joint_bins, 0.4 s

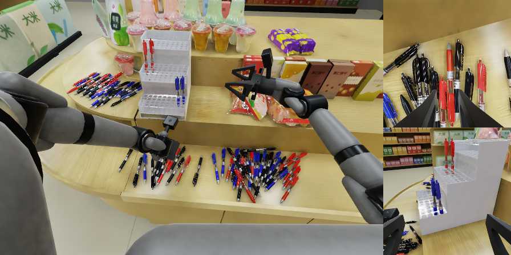R joints -16 29 -10 -95 33 6 -57, 623 -74 325, 38 93 0, 93 -38 -1, 89. L joints -62 35 -99 -80 92 6 19, 507 141 88, 52 -18 -84, -35 -94 -1, 24. Torso joints 539. Base. Camera 65 59 663, 70 0 -72, 0 -100 0

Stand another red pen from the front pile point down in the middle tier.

128 128 128 128 128 128 128 252 131 121 122 139 132 122 125 68 128 128 128 128
